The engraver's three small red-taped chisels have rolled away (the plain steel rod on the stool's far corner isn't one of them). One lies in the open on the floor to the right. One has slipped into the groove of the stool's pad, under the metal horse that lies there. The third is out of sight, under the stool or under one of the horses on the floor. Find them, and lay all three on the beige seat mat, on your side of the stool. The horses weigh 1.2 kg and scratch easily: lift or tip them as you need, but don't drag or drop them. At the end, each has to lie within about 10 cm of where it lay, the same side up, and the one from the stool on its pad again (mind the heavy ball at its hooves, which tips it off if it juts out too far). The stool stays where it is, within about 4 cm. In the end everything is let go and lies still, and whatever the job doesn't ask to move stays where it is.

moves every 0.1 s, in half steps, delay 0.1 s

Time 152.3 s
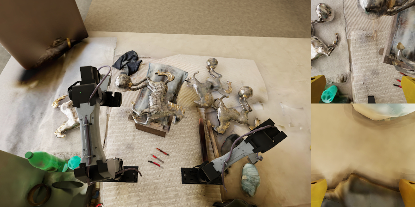C561 R640780318504599489414498449090 L447671352503589546600500495094

R512436505514498505500
R528408507514500497500
R541384510517500492500
R550366519517500486500
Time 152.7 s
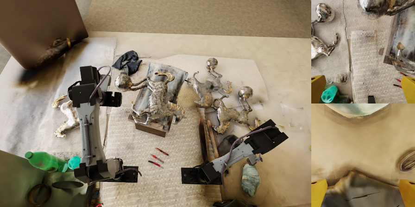C561 R635775315493599488416488448090 L447671352503589546600500495094

R554358521520500484500
R554374523518500484500
R550390521518500484500
R542422522517500486500
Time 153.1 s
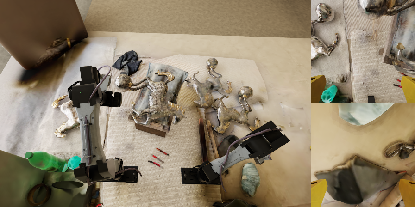C561 R637759314494599489416489447090 L447671352503589546600500495094

R536442519515502487500
R534454519515502487500
R534456519515502487500
R534456519515502487500
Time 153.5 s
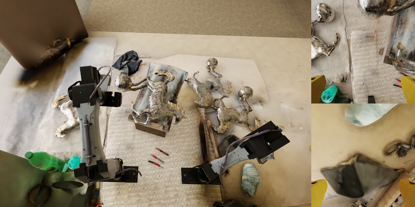C561 R638756314495599489416490447090 L447671352503589546600500495094

R534456519515502487500
R534456519515502487500
R534456519515502487500
R534456519515502487500
R528460519513502489500
R517474514509500495500
R503490506
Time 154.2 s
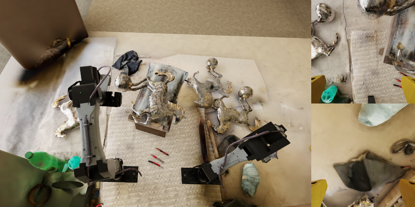C561 R642751317500600495415497447090 L447671352503589546600500495094

hold
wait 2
R502520498
R502540496
R501576490
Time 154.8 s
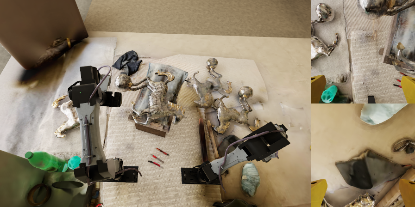C561 R643751317501600496415499447090 L447671352503589546600500495094

R490610481497500506500
R470630473493500515500
R463626470490500517500
R468598479493498513500
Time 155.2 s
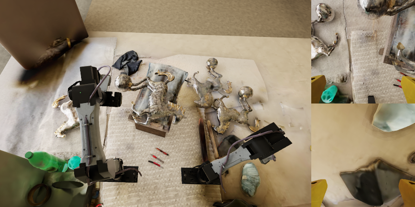C561 R647762317505600499415503448090 L447671352503589546600500495094

R470580481495498512500
R469572483495500512500
R467572483493500511500
R467566487493500513500
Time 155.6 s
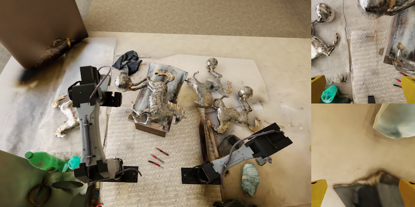C561 R647771316505600499415504447090 L447671352503589546600500495094

R469558491493500513500
R478544500495500512500
R487534509495500508500
R497528516497500506500
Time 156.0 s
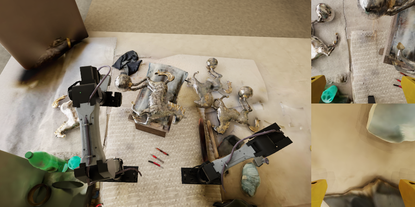C561 R646776316502600497415500447090 L447671352503589546600500495094

R497526516497500506500
R490528517495500508500
R486530519495500508500
R488530519495502508500
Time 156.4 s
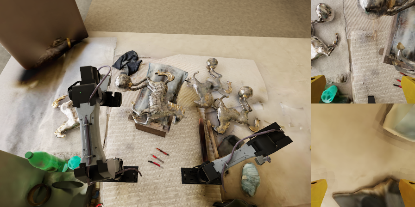C561 R649775319504600498415502447090 L447671352503589546600500495094

R488530519495502508500
R487530511495502508500
R481530506495502508500
R478530500495502508500
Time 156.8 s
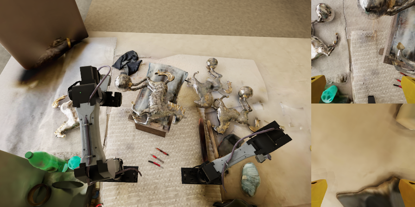C561 R651775321504600498416502447090 L447671352503589546600500495094

R476530500495502510500
R477516492495502510500
R477502484495502508500
R480482480497502506500
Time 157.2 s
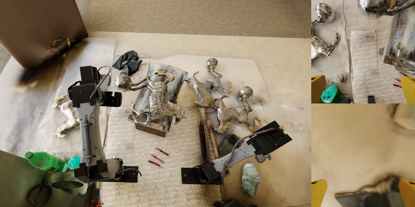C561 R650775321502600497415500447090 L447671352503589546600500495094

R482464478
R482430478
R483410484
R479400490
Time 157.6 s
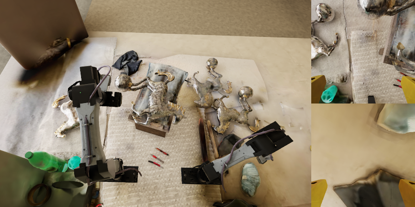C561 R648767318500600496415498448090 L447671352503589546600500495094

R481402492
R484422495
R492440499
R500466504
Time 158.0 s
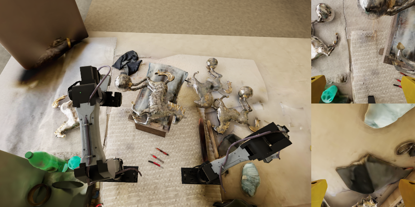C561 R645751317499600496415497447090 L447671352503589546600500495094

R502484504
R502494504
R500496504
R500496504
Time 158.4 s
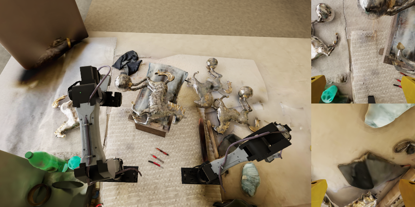C561 R645749317500600496415498447090 L447671352503589546600500495094

R502496504
R502496504
R502498504
R500498504
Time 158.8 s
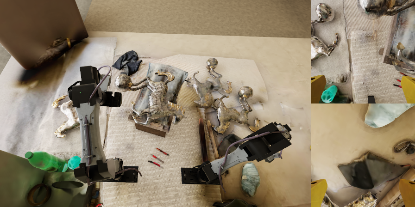C561 R645749317500600496415498447090 L447671352503589546600500495094

hold
hold
hold
hold
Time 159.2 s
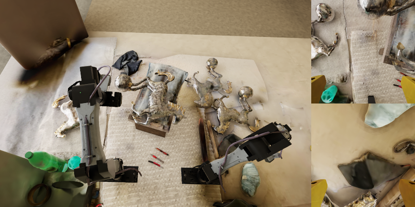C561 R645749317500600496415498447090 L447671352503589546600500495094

hold
hold
hold
hold
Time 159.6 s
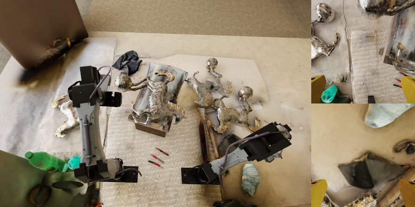C561 R645748317500600496415498447090 L447671352503589546600500495094

done
